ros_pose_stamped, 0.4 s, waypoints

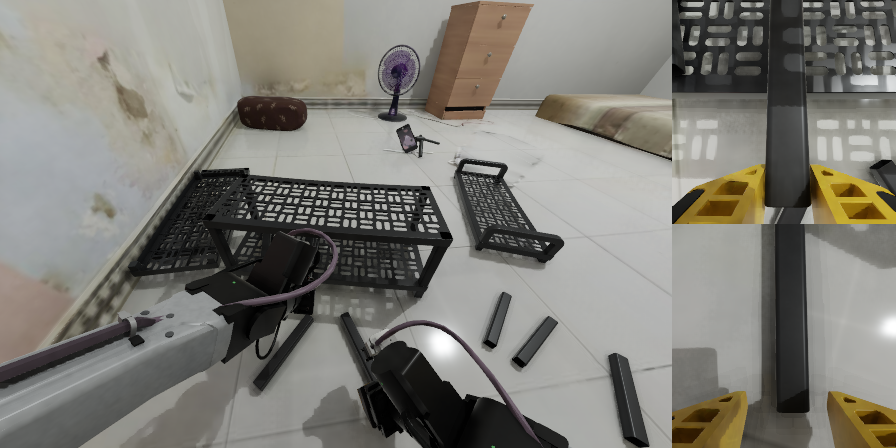R 172 -104 45, 47 20 -86, 37 -93 -1, 46. L 334 64 126, 64 -8 -76, -12 -99 1, 22. Camera 59 -2 547, 76 -5 -65, -4 -100 3
right_pose: {position: {x: 0.1723, y: -0.1041, z: 0.0452}, orientation: {x: -0.947, y: -0.180, z: -0.260, w: 0.055}}
right_gripper: {position: 0.0455}
left_pose: {position: {x: 0.3342, y: 0.0636, z: 0.1260}, orientation: {x: 0.937, y: -0.056, z: 0.344, w: 0.023}}
left_gripper: {position: 0.0220}

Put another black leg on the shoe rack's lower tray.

right_pose: {position: {x: 0.1744, y: -0.1063, z: 0.0250}, orientation: {x: -0.947, y: -0.179, z: -0.261, w: 0.052}}
right_gripper: {position: 0.0461}
left_pose: {position: {x: 0.3603, y: 0.0521, z: 0.1374}, orientation: {x: 0.925, y: -0.055, z: 0.375, w: 0.029}}
left_gripper: {position: 0.0000}
